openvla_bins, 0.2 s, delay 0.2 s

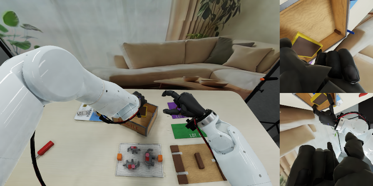R 112 45 554, -96 13 24, 4 94 -35, 54, tips -20 -119 200, -17 -184 196, -20 -127 109, -5 -129 101, 11 -125 93. L -18 95 752, 2 71 70, 11 -70 71, 71, tips -47 88 193, -42 172 193, -33 122 110, -15 126 104, -3 128 97. Camera 704, -1 -72 -70

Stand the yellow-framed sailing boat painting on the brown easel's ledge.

128 128 128 128 128 128 151 128 128 128 128 128 128 128 128 128 128 128 128 128 128 128 124 121 94 126 156 123 152 128 128 128 128 128 128 128 128 128 128 128 128 128 128 128
